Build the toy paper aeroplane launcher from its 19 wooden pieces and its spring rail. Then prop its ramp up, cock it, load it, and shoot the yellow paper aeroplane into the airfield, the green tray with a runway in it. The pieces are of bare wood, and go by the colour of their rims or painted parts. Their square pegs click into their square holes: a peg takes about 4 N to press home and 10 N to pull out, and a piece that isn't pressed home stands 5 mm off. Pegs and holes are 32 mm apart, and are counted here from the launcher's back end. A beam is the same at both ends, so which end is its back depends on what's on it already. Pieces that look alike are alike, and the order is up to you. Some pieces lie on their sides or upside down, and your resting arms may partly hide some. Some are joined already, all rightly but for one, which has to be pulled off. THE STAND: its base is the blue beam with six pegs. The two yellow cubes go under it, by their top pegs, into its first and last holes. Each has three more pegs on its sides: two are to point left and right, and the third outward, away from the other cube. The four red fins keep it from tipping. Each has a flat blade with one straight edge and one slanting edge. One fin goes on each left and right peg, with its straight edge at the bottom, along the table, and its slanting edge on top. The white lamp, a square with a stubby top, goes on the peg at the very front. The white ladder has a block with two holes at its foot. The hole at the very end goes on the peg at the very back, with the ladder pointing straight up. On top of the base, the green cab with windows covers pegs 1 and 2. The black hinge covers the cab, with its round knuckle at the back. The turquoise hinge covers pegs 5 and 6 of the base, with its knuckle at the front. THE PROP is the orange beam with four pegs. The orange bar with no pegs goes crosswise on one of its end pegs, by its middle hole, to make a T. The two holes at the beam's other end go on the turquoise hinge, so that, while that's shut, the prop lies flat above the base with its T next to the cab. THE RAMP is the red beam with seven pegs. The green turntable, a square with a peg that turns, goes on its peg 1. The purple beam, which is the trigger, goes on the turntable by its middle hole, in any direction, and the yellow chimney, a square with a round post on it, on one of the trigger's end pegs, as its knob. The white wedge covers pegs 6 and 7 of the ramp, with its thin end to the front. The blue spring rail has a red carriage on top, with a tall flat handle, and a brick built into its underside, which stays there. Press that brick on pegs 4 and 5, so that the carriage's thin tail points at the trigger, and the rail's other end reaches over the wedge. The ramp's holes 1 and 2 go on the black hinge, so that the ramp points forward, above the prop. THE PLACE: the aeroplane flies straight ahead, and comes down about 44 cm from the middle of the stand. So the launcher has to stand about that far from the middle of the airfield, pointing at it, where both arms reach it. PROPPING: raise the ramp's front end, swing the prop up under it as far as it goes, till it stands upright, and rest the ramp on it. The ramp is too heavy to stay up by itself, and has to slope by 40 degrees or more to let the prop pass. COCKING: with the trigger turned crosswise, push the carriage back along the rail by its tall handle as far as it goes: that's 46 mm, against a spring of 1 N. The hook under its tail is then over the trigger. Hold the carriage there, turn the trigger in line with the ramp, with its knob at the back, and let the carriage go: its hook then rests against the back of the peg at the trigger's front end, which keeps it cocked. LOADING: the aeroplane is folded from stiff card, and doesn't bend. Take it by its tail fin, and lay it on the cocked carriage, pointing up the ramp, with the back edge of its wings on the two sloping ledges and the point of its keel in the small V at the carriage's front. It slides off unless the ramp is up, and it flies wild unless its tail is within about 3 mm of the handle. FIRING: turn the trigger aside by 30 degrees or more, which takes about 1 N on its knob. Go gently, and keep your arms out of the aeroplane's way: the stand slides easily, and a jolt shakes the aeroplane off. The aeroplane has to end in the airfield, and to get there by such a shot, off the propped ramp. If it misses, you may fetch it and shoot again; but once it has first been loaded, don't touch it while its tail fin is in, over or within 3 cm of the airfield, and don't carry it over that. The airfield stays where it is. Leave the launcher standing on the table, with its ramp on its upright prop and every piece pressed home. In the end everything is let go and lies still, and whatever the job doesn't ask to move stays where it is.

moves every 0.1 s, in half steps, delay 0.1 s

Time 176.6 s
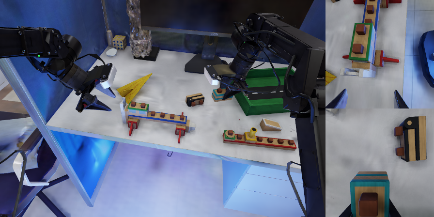C544 R551615378474597496480499598031 L463607361565576504491512401052

R453482487500516498490
R457484487502518498490
R449486478500520498490
R435484474500522500490
R448486480502516500490
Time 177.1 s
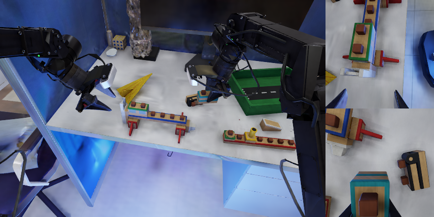C544 R537613373476597498492501600031 L463607361565576504491512401052

R457490479502518500490
R452490472502520500490
R438488466502522502490
R451488476502516502490
R463492478502516502490
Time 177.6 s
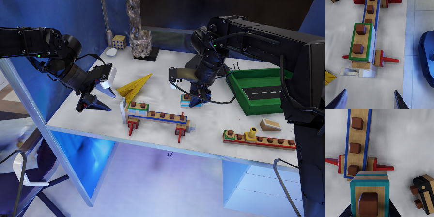C544 R523611366475597500504501600031 L463607361565576504491512401052

R469496477502518502490
R465494476502516502490
R467494479502512502490
R476494484502512502490
R489502492502508500490
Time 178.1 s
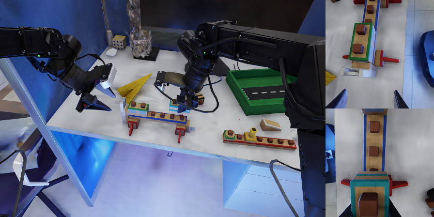C544 R514612359473596502515502599031 L463607361565576504491512401052

R496508499504506501490
R502512502
R499508504
R499506504
R500508502
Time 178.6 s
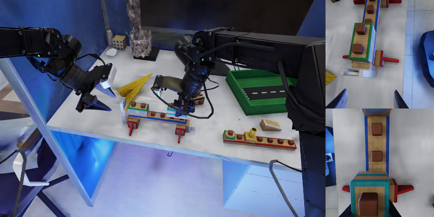C544 R513615359473596504517501599031 L463607361565576504491512401052

R500506502
hold
hold
hold
hold
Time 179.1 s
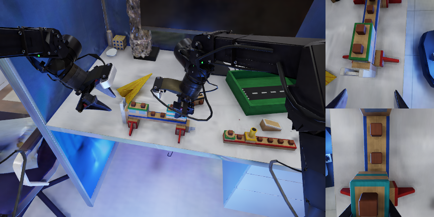C544 R513616359473596504517500599031 L463607361565576504491512401052

hold
hold
hold
hold
hold
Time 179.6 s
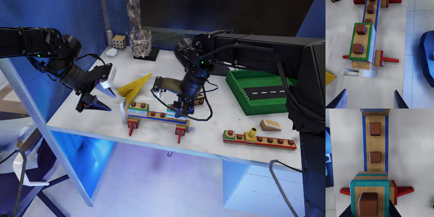C544 R513616359473596505518500598031 L463607361565576504491512401052

hold
R504502503
R505502507
R505502507
R503502505
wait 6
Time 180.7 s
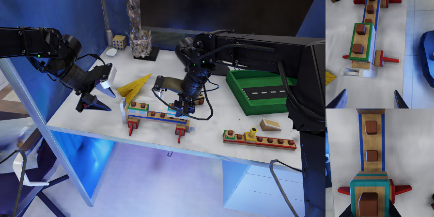C544 R514616360473596505518500598031 L463607361565576504491512401052

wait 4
R500502498498498500490
R500504498
R500506498
R498506498
R498508498
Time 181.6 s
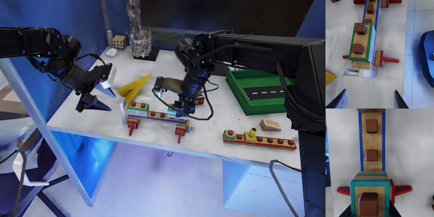C544 R514617360474596505517500598031 L463607361565576504491512401052

R498512498498500500490
R498508500
R498506500
hold
hold
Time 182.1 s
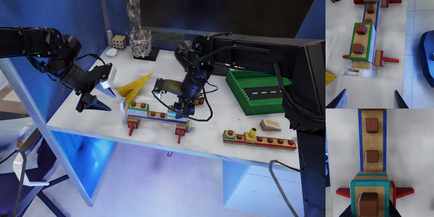C544 R514618360474596504517501599031 L463607361565576504491512401052

hold
R503514496498500498490
R505522495496500497490
R507524495
R507528491495500495490
R510530489493500493490
R512532488493500491490
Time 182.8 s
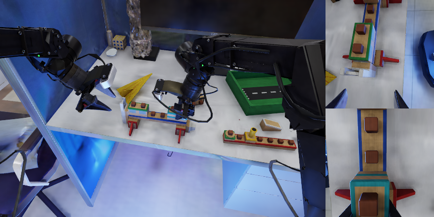C544 R514619360473596503517501598031 L463607361565576504491512401052

R512530488493500491490
R512524490493500491490
R507516493497500493490
R505510495499500496490
R505510495
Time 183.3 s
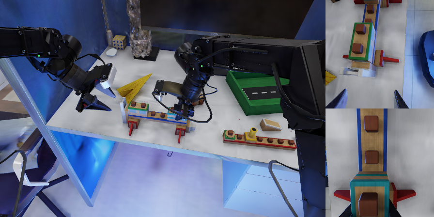C544 R514620359474596503517502599031 L463607361565576504491512401052

R505512495
R505512495
R505512495
R505512495
R505510495
R505512495
R505512495
R505510497
R505510497
R505510495
R505510495
R505510497
R502504498500500498490
R500496502502500500490
R500498502502500500523
R500498502502500500523
R500498502502500500519
R497494504
R497494504
R497494504
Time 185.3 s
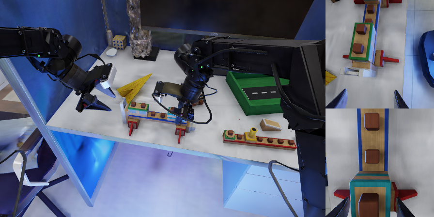C544 R514621359474597503517502599052 L463607361565576504491512401052

R498494502
R504470501
R508446499
R517428511500514500500
R521428521500526500500
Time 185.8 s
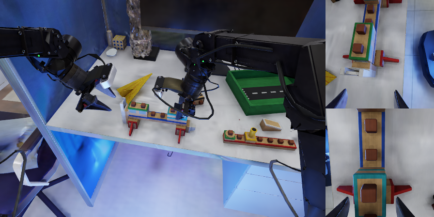C544 R515615360474596504518500598052 L463607361565576504491512401052

R526452530498536498532
R527474535496542497532
R527494537496544497519
R527506537496544497500
R526508538498544500500
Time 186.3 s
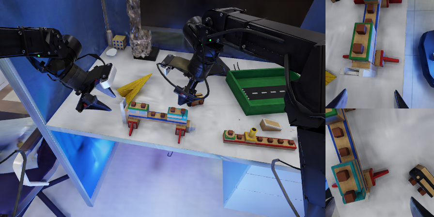C544 R519605369476596512545499590084 L463607361565576504491512401052

R526510540498544500500
R526512542500546500500
R526514542500546500500
R526516542500546500500
R528518543500544502500
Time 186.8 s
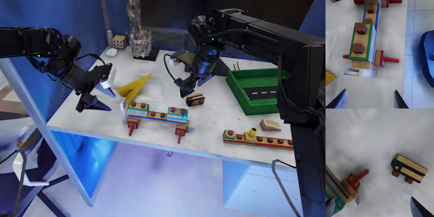C544 R525608377482597519572500569084 L463607361565576504491512401052

R530524543502544502500
R530528543502544502500
R526532538502540500500
R520532529500530500500
R515528523500524500500
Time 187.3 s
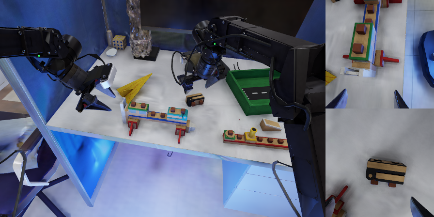C544 R531615386488597523590500543084 L463607361565576504491512401052

R511522518502518500500
R510518516502512500500
R506518513502508500500
R505518509
R505518509
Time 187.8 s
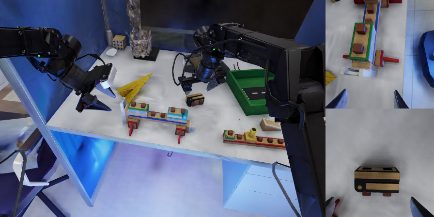C544 R533619389490597524594501534084 L463607361565576504491512401052

R505518509500504500500
R505520509
R505512507
R503506505
R503502505
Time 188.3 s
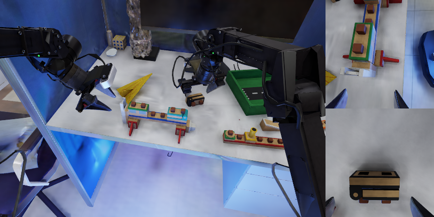C544 R533622390491597524594501533084 L463607361565576504491512401052

R502502502
hold
R502502502
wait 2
R501516506500502498500
R499526508
R499528508
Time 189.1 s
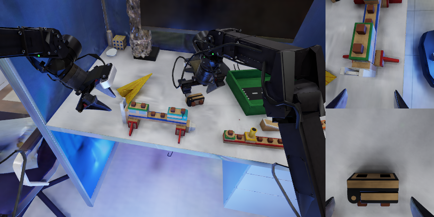C544 R534624390491597525595501532084 L463607361565576504491512401052

R497516506
R497514506
R497514504
R497516504
R497516504
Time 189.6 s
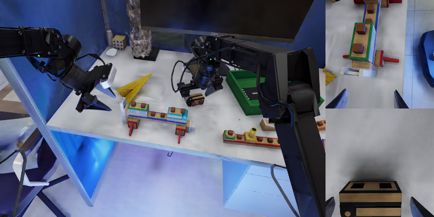C544 R533628392491597525595500531084 L463607361565576504491512401052

R497516504
R498512502
R498508500500500500460
R498502500500500500460
R498500500500500500460
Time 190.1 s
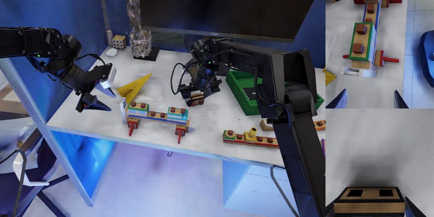C544 R533631392491597525595500531067 L463607361565576504491512401052

R498500500500500500460
R498500500500500500460
R498500500500500500460
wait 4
L514500502505504505500
L526500504510506512500
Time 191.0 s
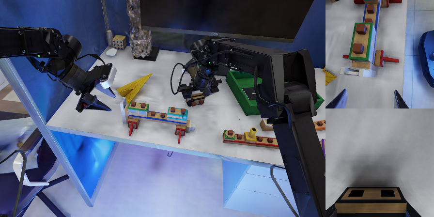C544 R533631392492597525595500531063 L463607361565576504491513401052

L545498509517510521500
L554492514524510526500
L562484516530508529500
L564480516532506527500
L566476516533504523500
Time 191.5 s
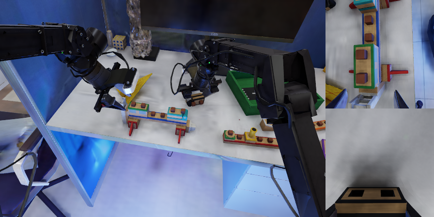C544 R533631392492596525595500531063 L476607362551585510478525406052

L566472516533504521500
L544478515526500514500
L545478513526498512500
L557478511528498512500
L551480510527498510500
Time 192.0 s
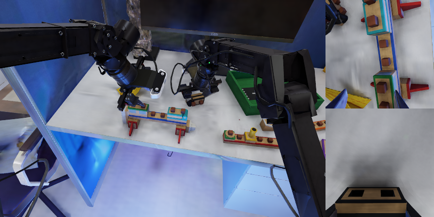C544 R533631392492596525595500531063 L490603364539588527469540414052

L560480505527498506500
L564484504532496505500
L558484505530496505500
R500484500 L565486496530496503500
R500468500 L565490496530494501500
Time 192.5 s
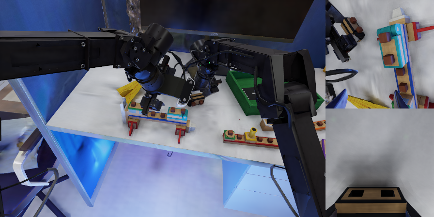C544 R533631392492597525595500531063 L505600362535583544465555424052

R502458498 L570496493530494501500
R507458481494506501490 L569500484529494496500
R512456463487510504490 L566504480529492496500
R513452455487514506490 L566504478529492494500
R510464473493510505490 L542500490521492495500
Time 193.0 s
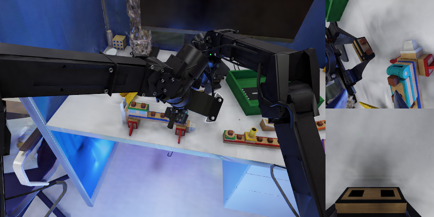C544 R533624388491598520596503528063 L522601356534572561465570437052

R513476468489512504490 L537500485519492493500
R516482452483516505490 L545500473524492490500
R519476440481520505490 L554504464526490490500
R514478464489514504490 L542498474518494491500
R512480459487514504490 L532496475518490489500
